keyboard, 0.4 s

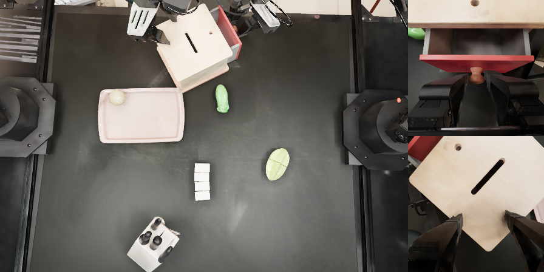R -76 645 337, 42 90 -11, -29 1 -96, 53. L 83 710 372, -51 82 -28, -47 1 88, 22. Camera 766, 1 99 14, 100 -1 0

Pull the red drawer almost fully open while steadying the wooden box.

L> d32 w16 x22
